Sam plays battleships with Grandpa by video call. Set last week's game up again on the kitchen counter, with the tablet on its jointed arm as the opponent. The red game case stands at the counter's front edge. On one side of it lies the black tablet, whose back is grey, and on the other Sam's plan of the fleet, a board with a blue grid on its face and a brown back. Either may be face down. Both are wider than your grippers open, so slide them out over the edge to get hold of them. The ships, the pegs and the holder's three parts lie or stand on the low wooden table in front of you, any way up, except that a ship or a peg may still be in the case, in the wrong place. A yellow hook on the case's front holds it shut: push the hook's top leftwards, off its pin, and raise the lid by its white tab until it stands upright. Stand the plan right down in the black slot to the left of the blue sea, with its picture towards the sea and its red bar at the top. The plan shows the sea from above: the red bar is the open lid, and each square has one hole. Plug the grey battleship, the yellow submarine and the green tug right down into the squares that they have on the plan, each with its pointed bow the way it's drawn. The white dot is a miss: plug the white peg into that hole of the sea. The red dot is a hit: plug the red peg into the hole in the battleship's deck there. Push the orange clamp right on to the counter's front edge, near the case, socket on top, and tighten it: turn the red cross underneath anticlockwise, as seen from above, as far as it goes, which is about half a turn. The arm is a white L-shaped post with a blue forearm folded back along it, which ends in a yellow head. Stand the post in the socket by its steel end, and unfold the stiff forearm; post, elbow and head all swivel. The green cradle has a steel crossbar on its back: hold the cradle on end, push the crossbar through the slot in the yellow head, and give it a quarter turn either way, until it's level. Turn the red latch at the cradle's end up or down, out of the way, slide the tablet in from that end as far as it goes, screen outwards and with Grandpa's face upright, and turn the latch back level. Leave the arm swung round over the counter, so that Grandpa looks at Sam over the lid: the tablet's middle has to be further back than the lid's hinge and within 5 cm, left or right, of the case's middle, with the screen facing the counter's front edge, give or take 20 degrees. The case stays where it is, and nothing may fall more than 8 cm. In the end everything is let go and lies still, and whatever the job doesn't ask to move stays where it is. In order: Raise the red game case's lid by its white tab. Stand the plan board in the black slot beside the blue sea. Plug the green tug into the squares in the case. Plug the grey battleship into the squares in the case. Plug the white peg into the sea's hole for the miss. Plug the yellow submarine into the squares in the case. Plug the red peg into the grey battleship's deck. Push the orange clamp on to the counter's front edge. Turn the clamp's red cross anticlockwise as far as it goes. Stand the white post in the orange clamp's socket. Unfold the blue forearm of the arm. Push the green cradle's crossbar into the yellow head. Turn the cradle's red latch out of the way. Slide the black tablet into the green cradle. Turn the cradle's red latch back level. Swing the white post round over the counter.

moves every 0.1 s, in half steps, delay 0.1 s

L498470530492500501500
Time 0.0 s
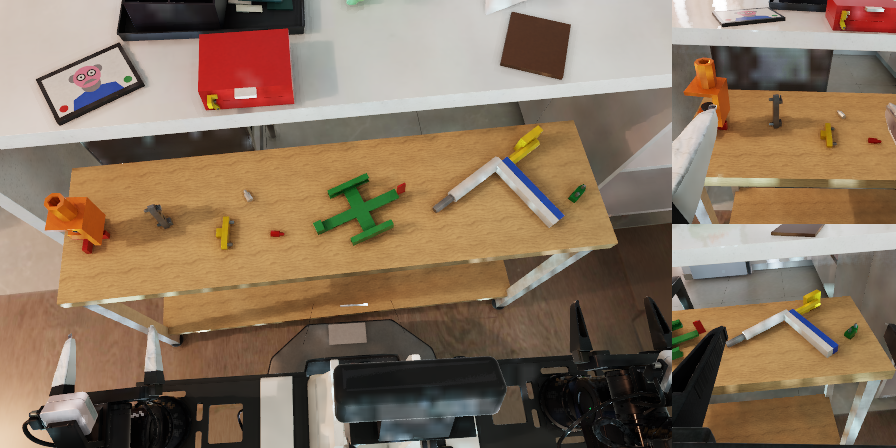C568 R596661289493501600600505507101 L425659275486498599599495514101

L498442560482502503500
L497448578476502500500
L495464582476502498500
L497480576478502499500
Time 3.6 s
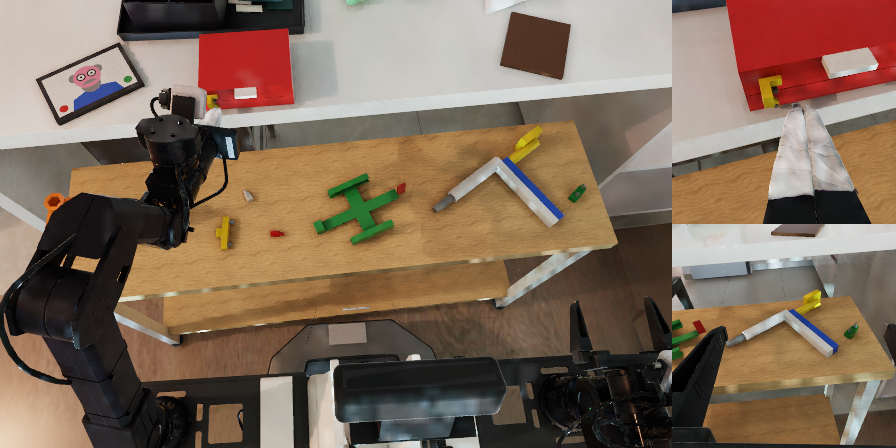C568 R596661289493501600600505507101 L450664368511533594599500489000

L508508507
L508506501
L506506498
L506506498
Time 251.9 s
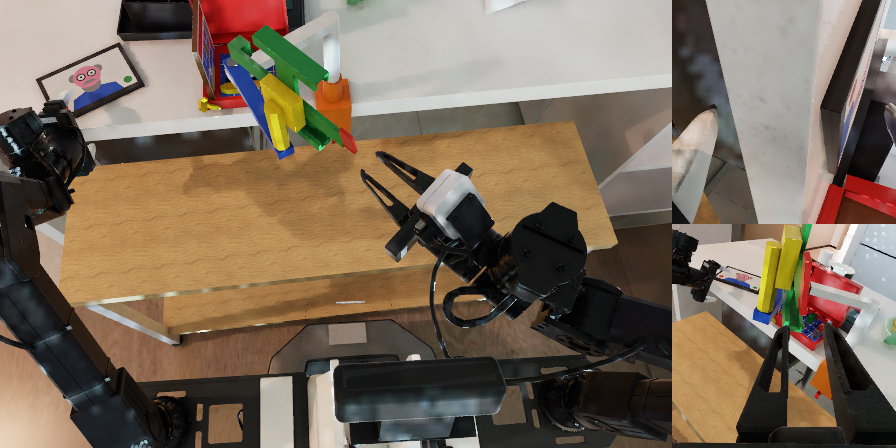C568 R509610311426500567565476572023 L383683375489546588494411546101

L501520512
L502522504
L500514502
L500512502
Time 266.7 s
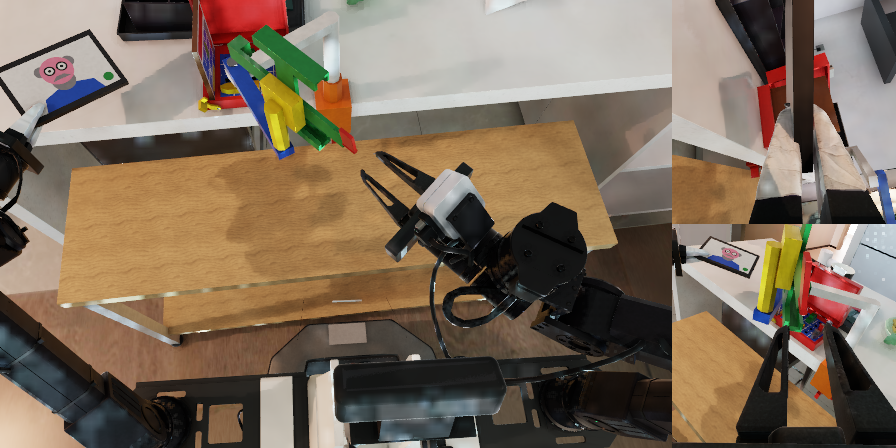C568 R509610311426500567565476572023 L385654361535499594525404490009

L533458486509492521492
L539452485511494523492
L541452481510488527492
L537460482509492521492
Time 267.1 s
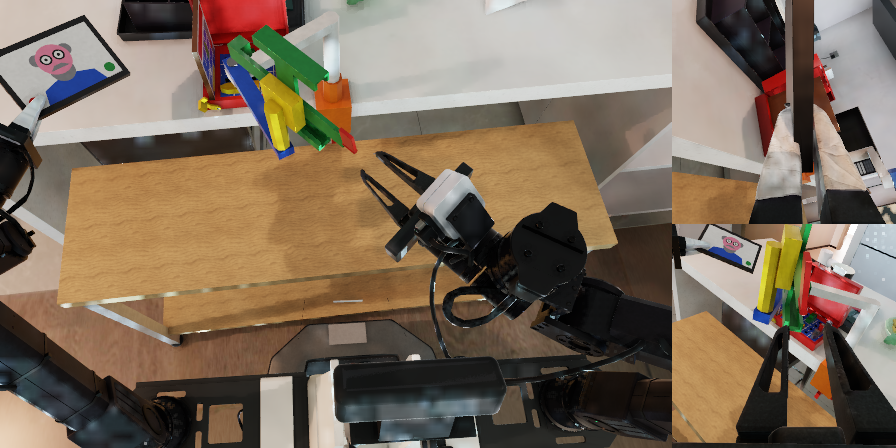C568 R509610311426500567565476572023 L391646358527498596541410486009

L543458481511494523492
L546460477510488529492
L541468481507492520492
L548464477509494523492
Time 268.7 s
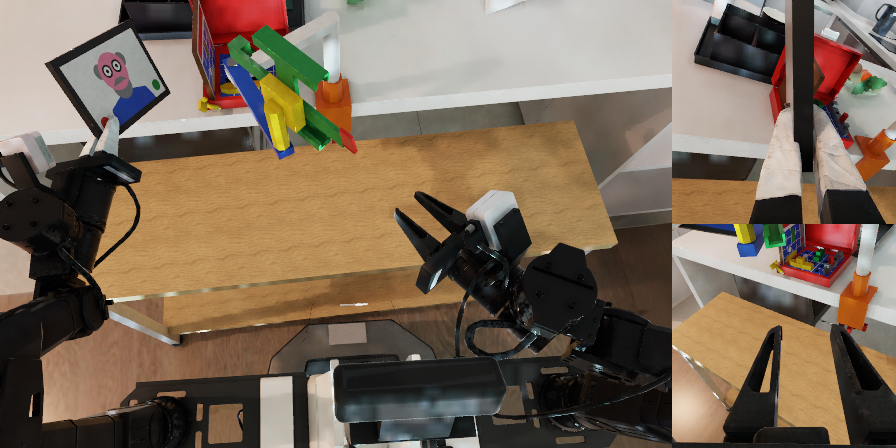C568 R521626307433514573574511566032 L426633340506500600592461495009

R508540497473508510500 L556526476492498530492
R506538498478506507500 L556526478490502523492
R502536498478506507500 L554528478491504521492
R498538500473508510500 L554534478490504527492
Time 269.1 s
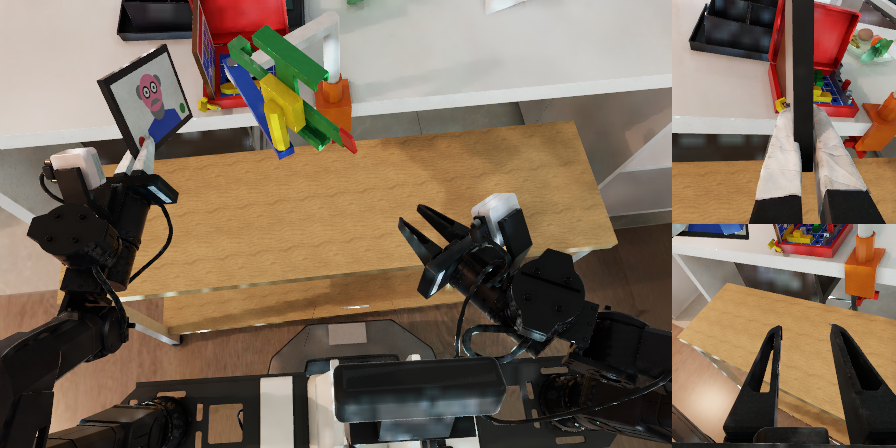C568 R522632307435521573576527560032 L435637336504506600597477498009

R498536500478506507500 L549534481490506523492
R494536502478508505500 L549538481488506523492
R490538503471510508500 L549542479488504527492
R490532503478508505500 L547538481490506523492
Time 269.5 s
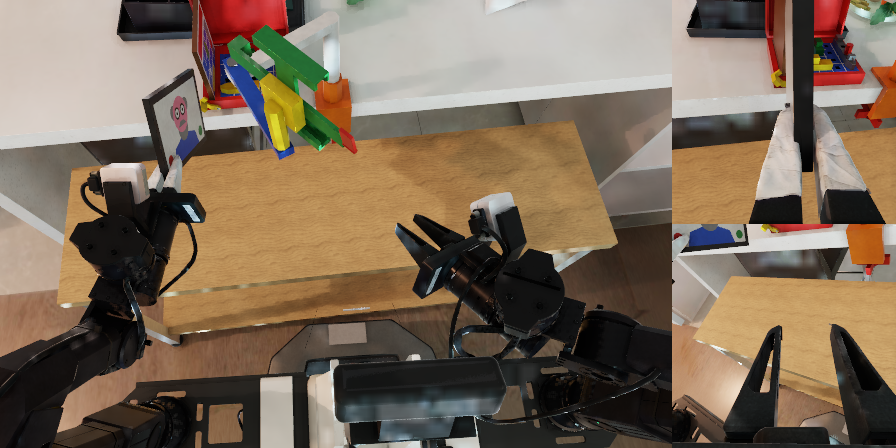C568 R522639307437529572576542549032 L444644332504514599600494497009

R486528505478508505500 L545542481488508523492
R480530507471510508500 L548548477488508529492
R482524505478506507500 L541542481488508523492
R477526509478508505500 L540546479488508525492
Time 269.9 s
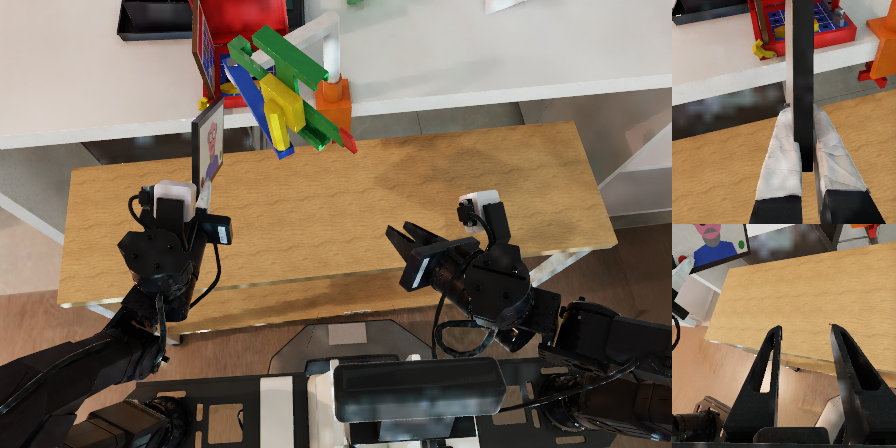C568 R519644307440538570576554536032 L453651328505522597599511493009

R471530510471512508500 L540548477490506531492
R475522508480508505500 L535542480490508523492
R469526512478508503500 L536546476490510525492
R459528515470514506500 L536548470490508533492
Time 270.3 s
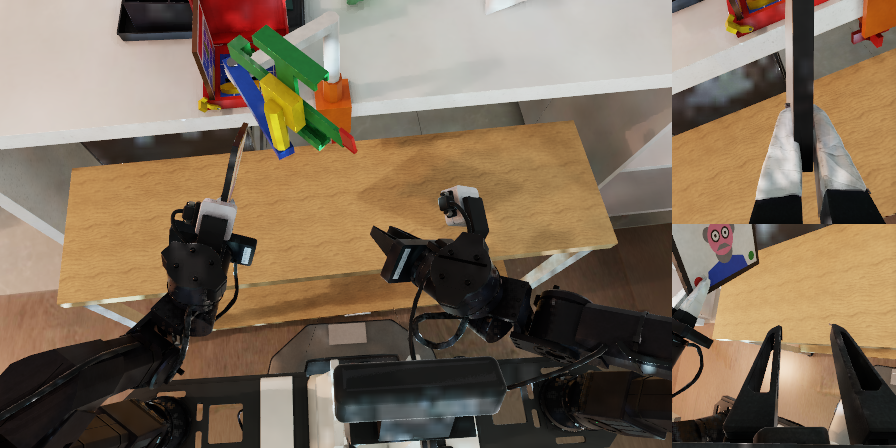C568 R515649308442547567575562522032 L459659324504528596595527488009

R467520514478510503500 L532540478490508523492
R461526517478510501500 L530542476492510526492
R449526521470516504500 L530546470494510534492
R432526528468516502500 L534554464492512536492
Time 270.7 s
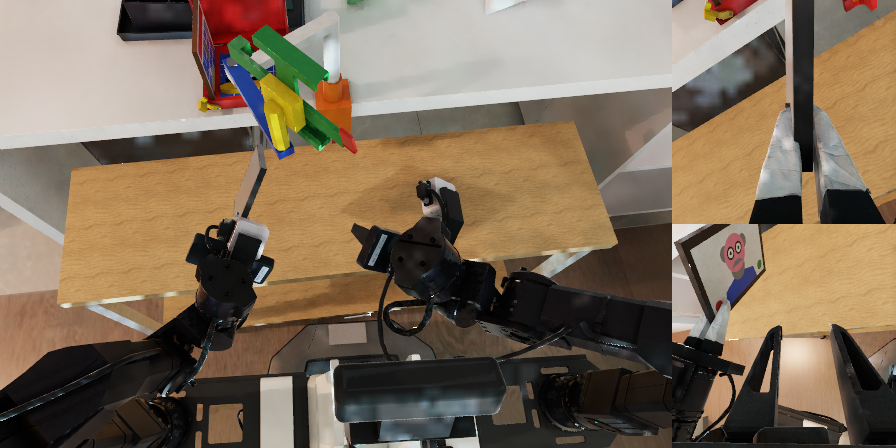C568 R508652310445556562574567504032 L465666319503533594588543482009

R430530529470514496500 L528550468494510534492
R436526530476512496500 L520540473496508528492
R444522524482508497500 L511524483497506516492
R455518521486506495500 L502510494497502508492
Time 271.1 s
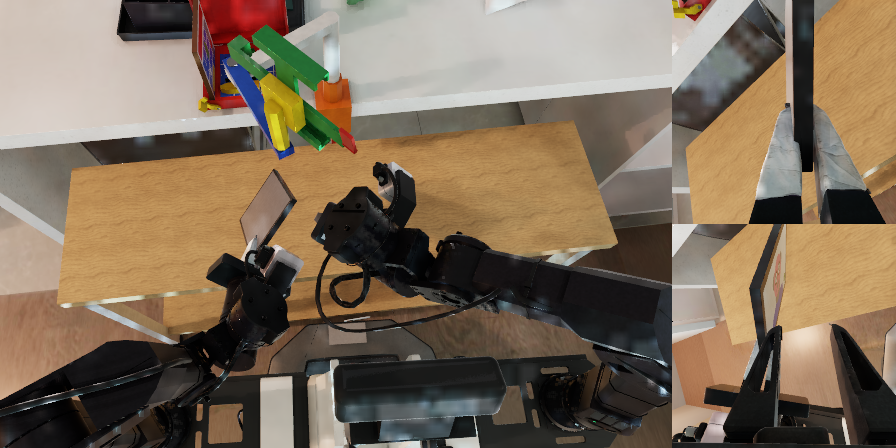C568 R495656315451567555573566485032 L470674313503537593577558474009

R463514518490504495500
R471512516492502497500
R477510513492502497500
R481508511494504498500
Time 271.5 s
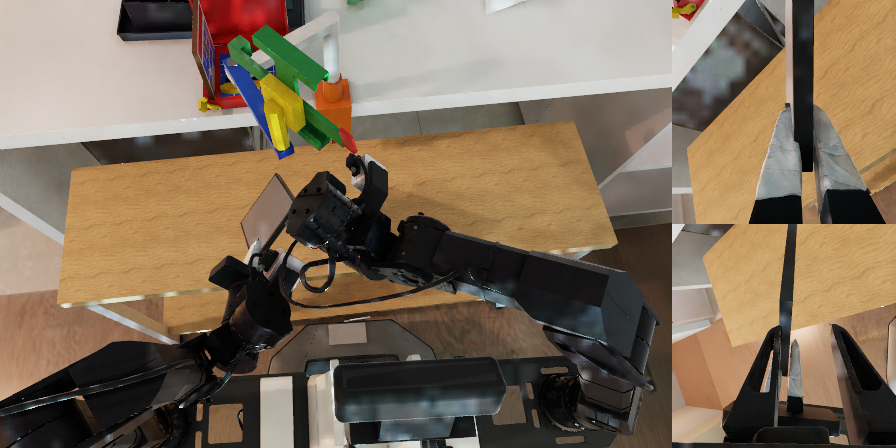C568 R489658317453572552575563480032 L470674313503538592576560473009

R483506511494504500500
R485508509
R485506509494502498500
R485506509494502498500
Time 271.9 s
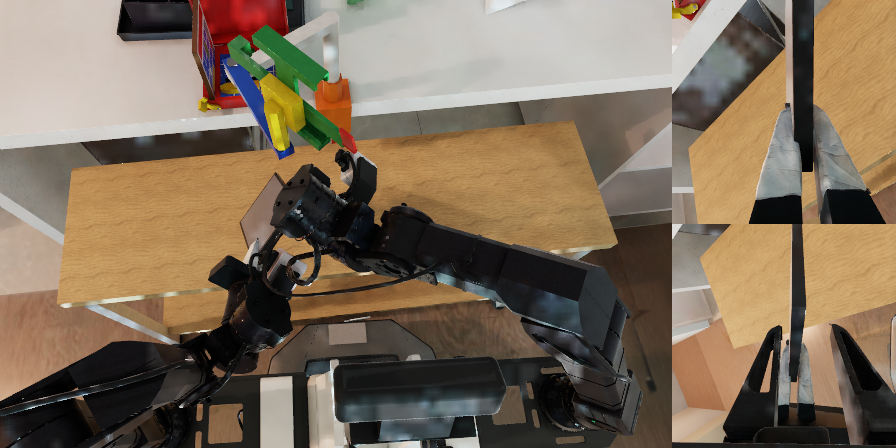C568 R486659318455574550575562477032 L470674313502538593576560474009

R489506509
R496506506
R502504504
hold
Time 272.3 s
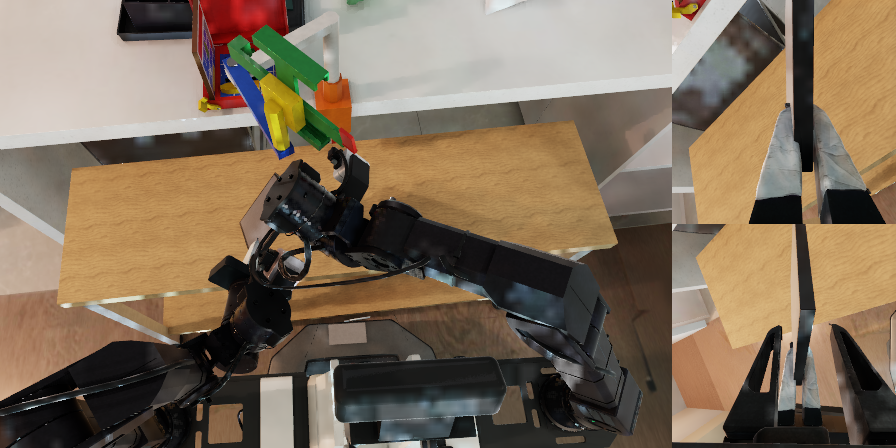C568 R484660319456575549576561476032 L470674313502538593575560474009

hold
hold
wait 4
R491516509
R485530517498500502500
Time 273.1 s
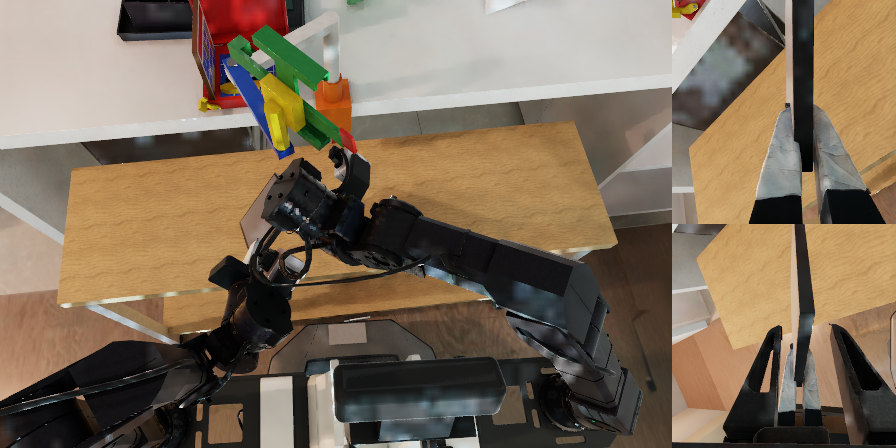C568 R484660319456575549575561475032 L470674313502538593575560474009

R487532519
R491530517
R489524513
R489522511
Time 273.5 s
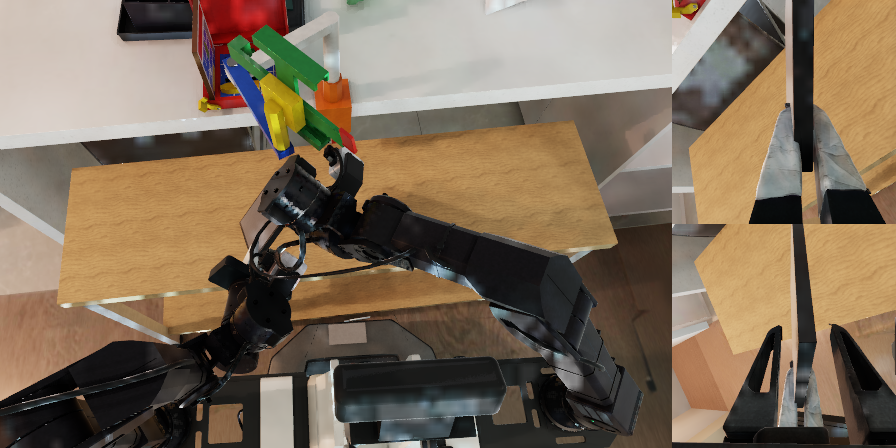C568 R482665323455575549574561474032 L470674313502538593575560474009

R491516507
R493512508
R491510507
R491510509
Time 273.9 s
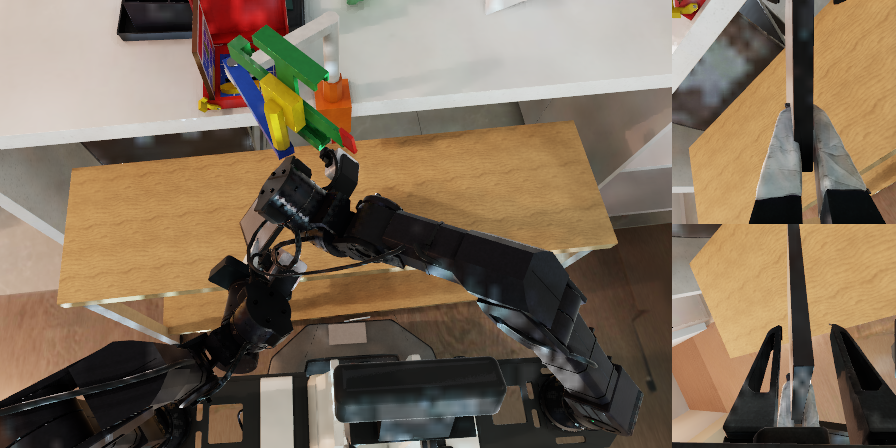C568 R481668324456576548575561474032 L470674313502538593575560474009

R491512509
R491510507
R494504506500500500467
R496500502500500500468
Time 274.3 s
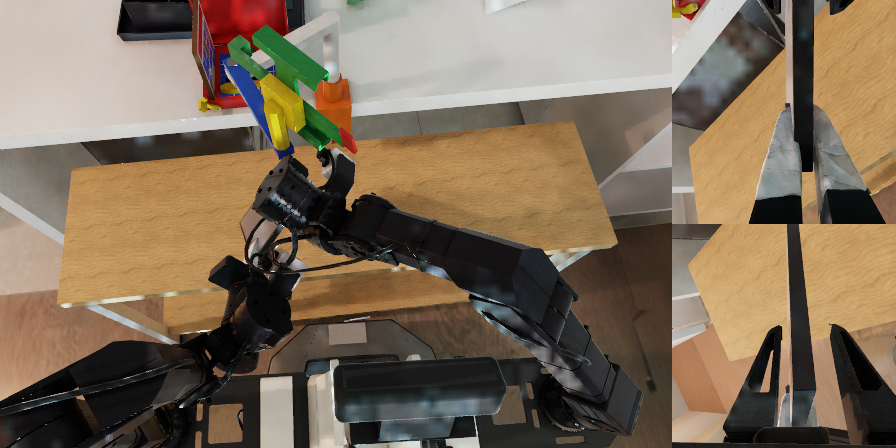C568 R479671325456576548575561473026 L470674313502538593575560474009

R498498502500500502481
R500500500500500500492
R500500500500500500492
R500500500500500500492
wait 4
L500500500500500498517
L500500500500500498517
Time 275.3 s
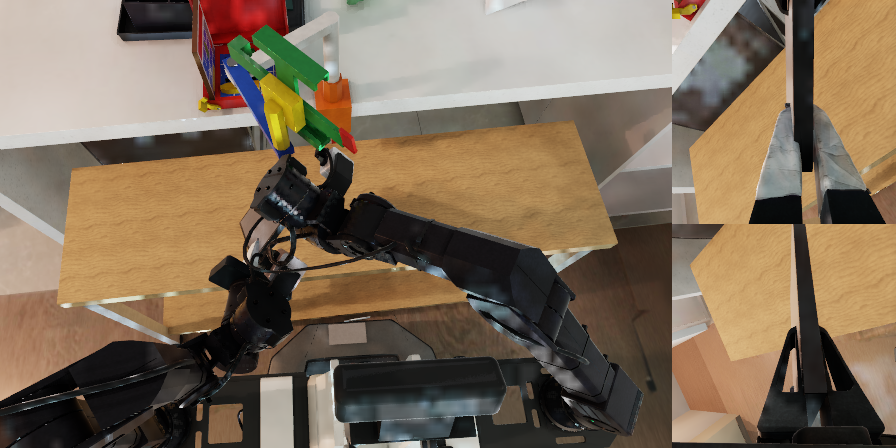C568 R479670326455575548575561474009 L470674313502538593575560474010

L500502498500500500513
R500496500 L500506496
R500492500 L500506498
R500492502 L500504498
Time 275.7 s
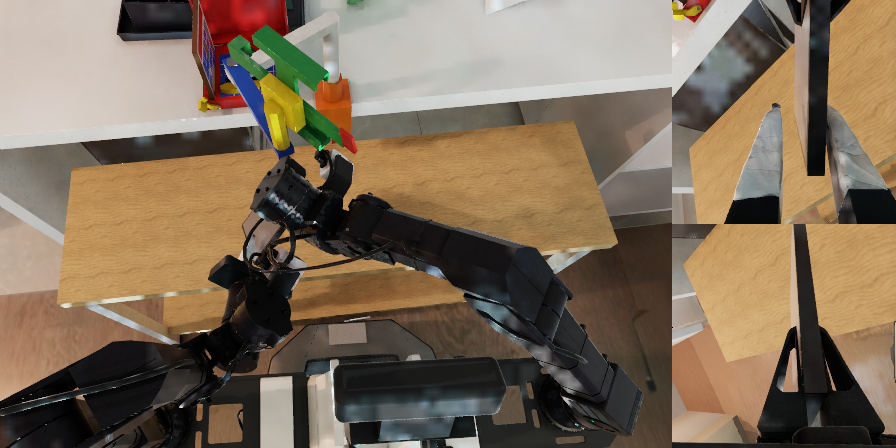C568 R479672325456576548575560473009 L470674313502537593576560475025

R498492500
R498494500 L499496484
R498496500 L500490472
R498496500 L502484468
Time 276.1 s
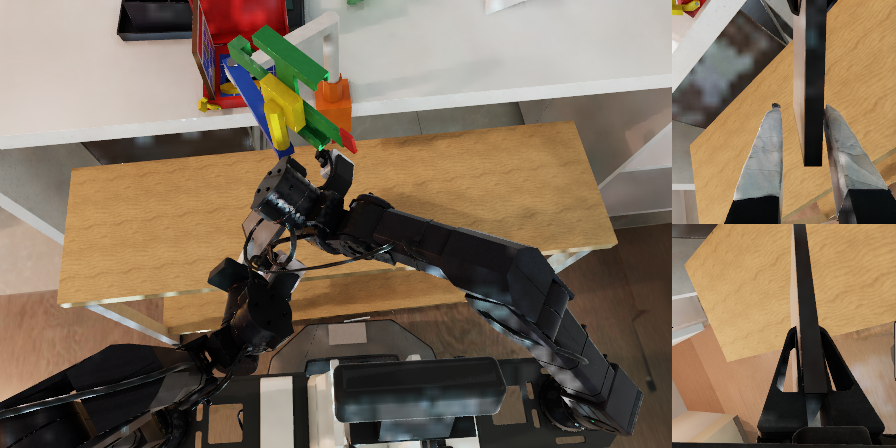C568 R479672325456576548575560473009 L470674311501538593576560475025

L503488482
L505490486
L503492484
L503492482
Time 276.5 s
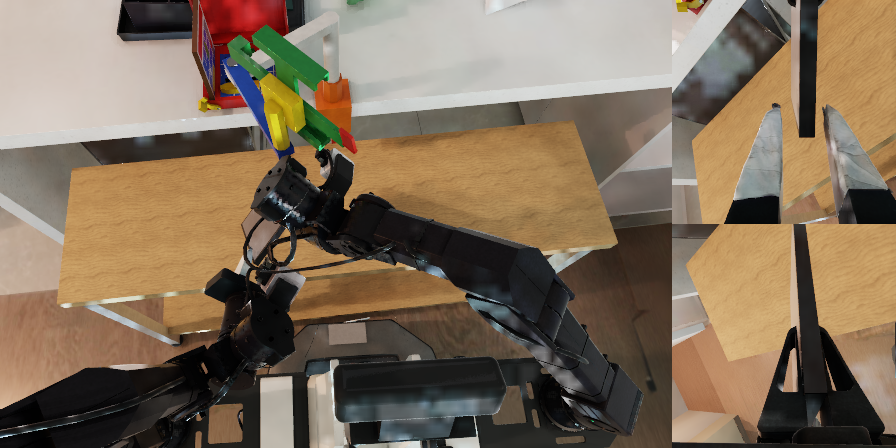C568 R479671325456576548575560473009 L470672307501538593576560474025

L503490484
L501490486
L501490486
L503492488
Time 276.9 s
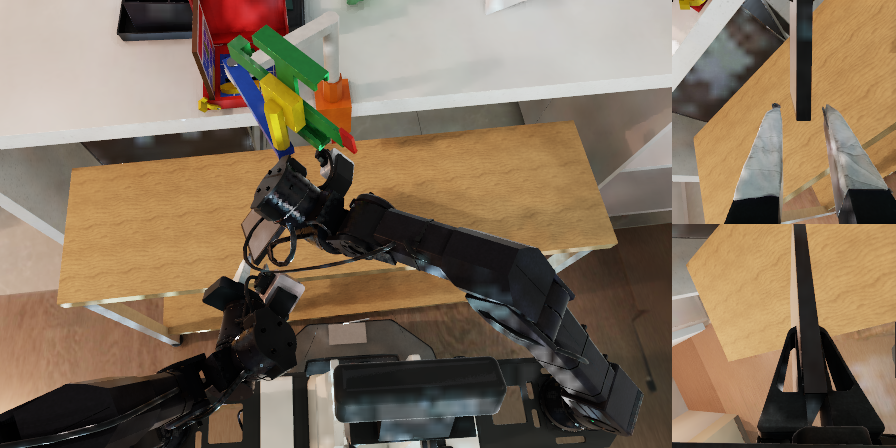C568 R479671325456576548575560473009 L470671304501538593575560474025

L504496494
L502498498
hold
hold
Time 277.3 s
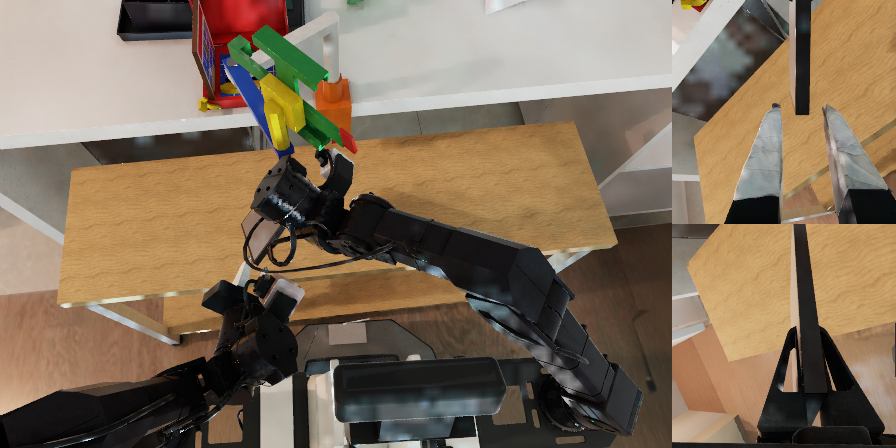C568 R479671326456576548575560473009 L470671303502538593576560474025

R515486493508492499492 L499472488500504496519
R527470484516484499492 L496444476501508490519
R533464480516484499492 L496434474501508486511
R543456481522482501492 L504430500502514476500
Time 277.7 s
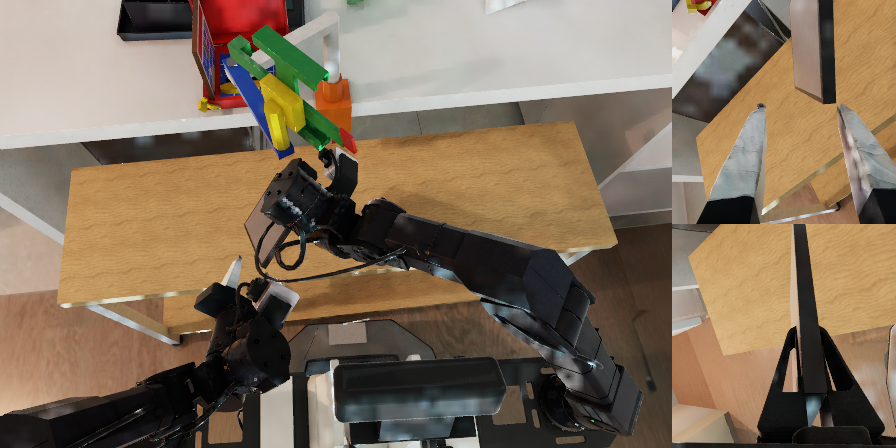C568 R482668324453573549577561483009 L469665301505538592576558472043

R553454480526480500492 L512430527500520470500
R566450476528480498492 L507422541502518464500
R568446476530482498492 L503420542502516464500
R569442481532484498492 L503422542502516464500
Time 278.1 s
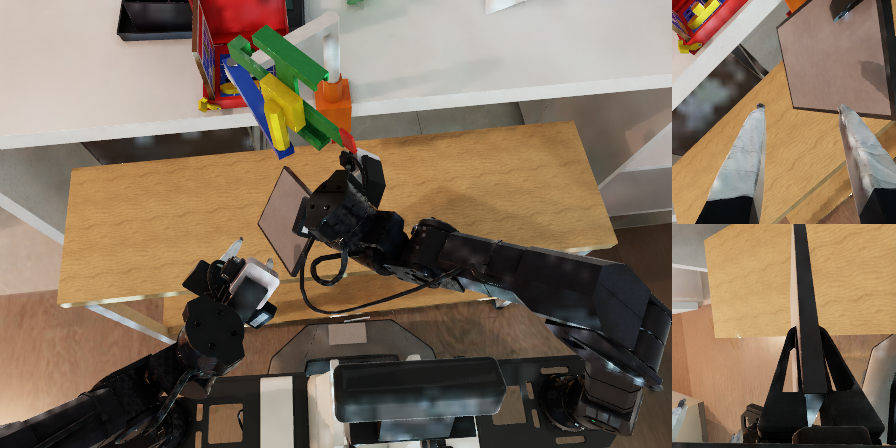C568 R491660320445564554578562506009 L472653304526537589581542459043

R571444485532484498492 L503422544502516466500
R571444487532484498492 L503424546502518468500
R571444489532486498492 L503424546502518468500
R567442488534488496492 L503426546500516468500
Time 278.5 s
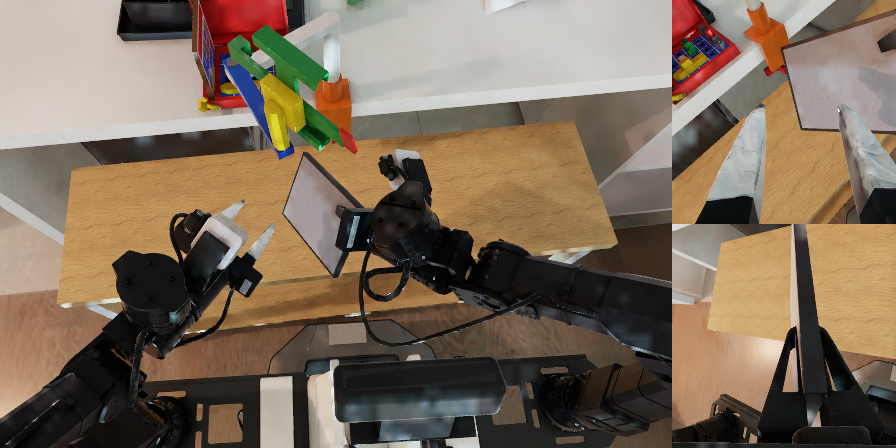C568 R503649317440552560578555530009 L475638312548528583581523446043

R563440488534488496492 L503430546500516468500
R559438488534490496492 L505430546500518468500
R559436490534490494492 L505432546500518470500
R553434489532490494492 L502458532499510482500
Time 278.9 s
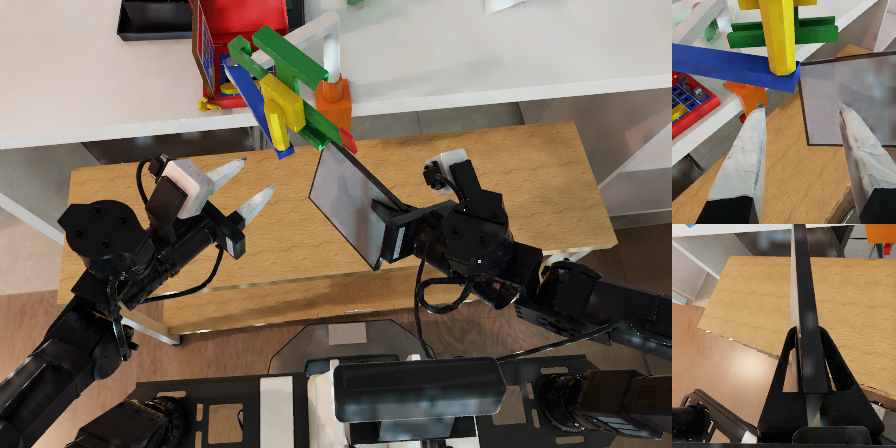C568 R514638314435540565576542549009 L477624319565515575575505434043

R549434489532492494492 L497486518
R531456490520496497492 L498502504
R527456490518496495492
R529448488525492490492
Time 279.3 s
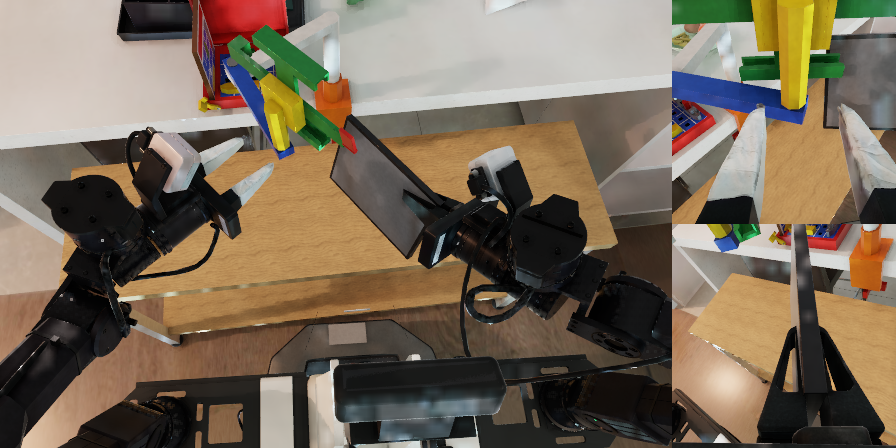C568 R521627312433530568574529560009 L477620322567511573574501432043

R527452490520494495492
R525444486520494497492
R523448484522492493492
R521446483520492493492
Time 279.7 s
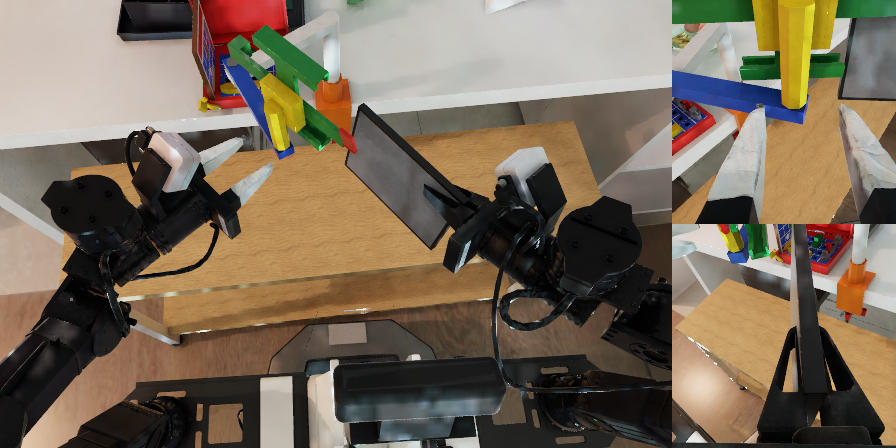C568 R526617310431523569572515567009 L477620322567511573574501432043

R519454485516496495492
R515466487512496497492
R511476489510496497492
R507480490508496497492
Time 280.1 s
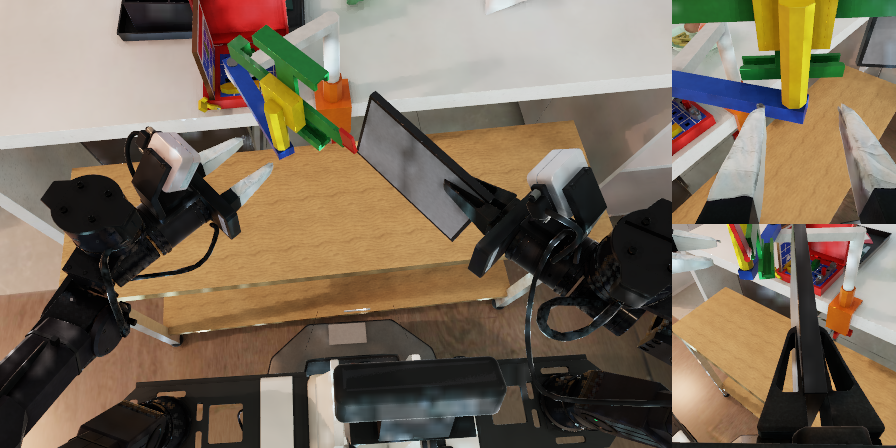C568 R529609307429517568570505571009 L477620322567511573574501432043

R505484492506496496492
R504486494504498496492
R504488494504498496492
R504486494504498496492
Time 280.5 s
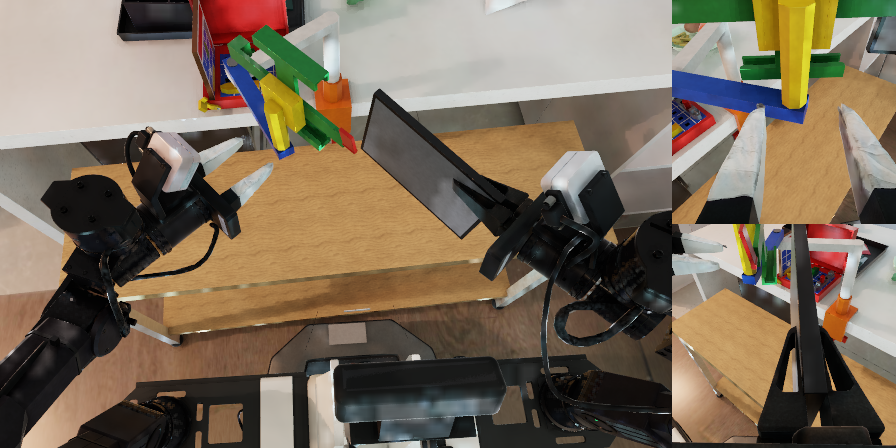C568 R531606305428516568569500573009 L477620322567511573574501432043

R504488494504498498492
R502492496
hold
hold
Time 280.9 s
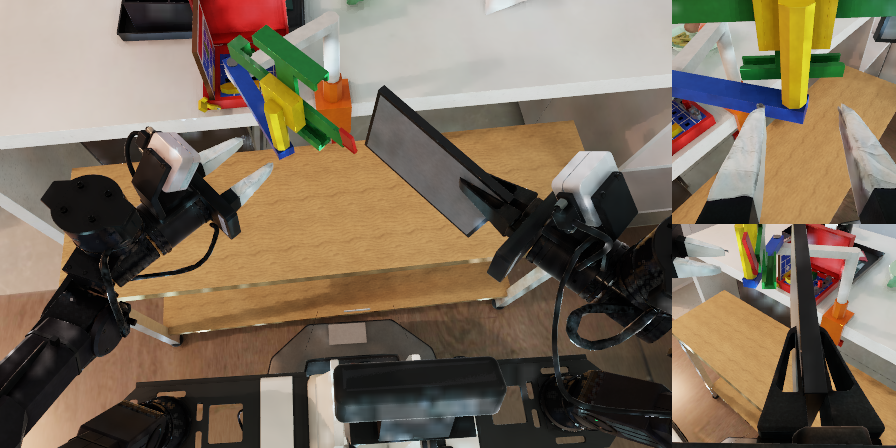C568 R532603305428515568568498573009 L477620322567511573574501432043

hold
hold
L511506513500500500489
L518510523500498500489
L520512523498498500493
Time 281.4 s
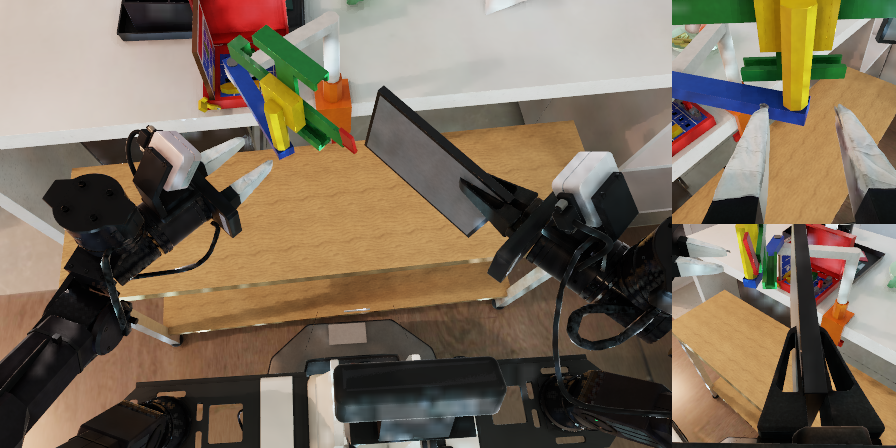C568 R532603304428515568568498573009 L477621323567511574574501433036

L519508519
L517502515
L515502515
L511502511
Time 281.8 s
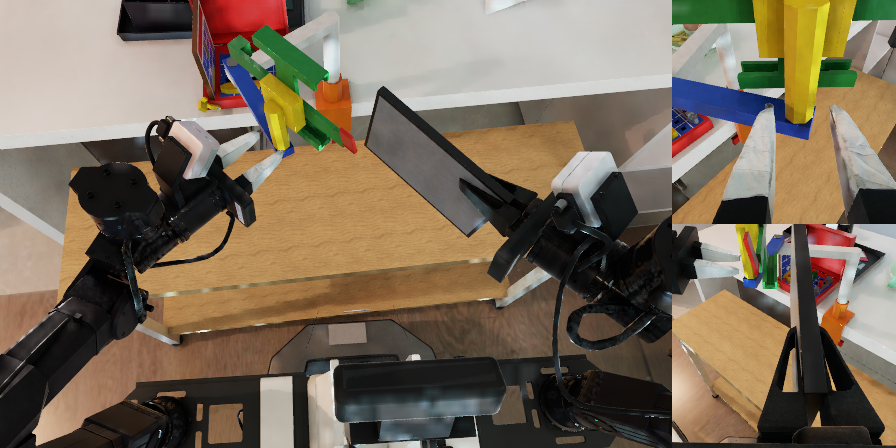C568 R531603304428515567568498573009 L480622327566512574574500433033

L509500509
L511500509
L513500511
L513502513
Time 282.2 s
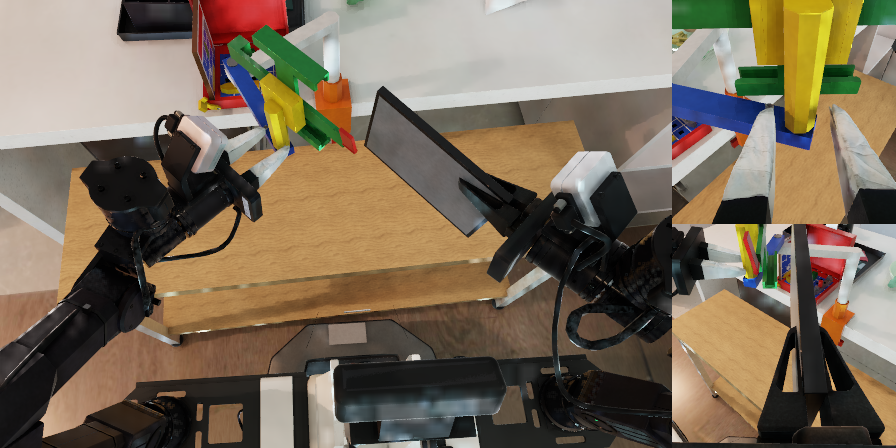C568 R531603305428515567568498573009 L482623328566512574574500433033

L507500509500500500468
L504498504500500500468
L502498500500500500481
L502498500502500500481
